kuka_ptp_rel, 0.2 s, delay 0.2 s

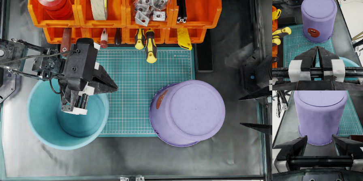R joints 97 -32 70 -62 79 123, -124 -304 148, 1 87 -49, 100 2 5, 60. L joints -10 -15 29 2 26 -4, -76 47 241, -14 -75 -64, -99 16 3, 0. Camera -181 4 782, 18 -3 -98, -1 -100 2

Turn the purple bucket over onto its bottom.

R: PTP_REL {A1 -0.34, A2 7.61, A3 -0.61, A4 -0.60, A5 0.37, A6 6.65}
L: PTP_REL {A1 -0.25, A2 3.49, A3 -4.32, A4 -0.03, A5 3.73, A6 0.00}
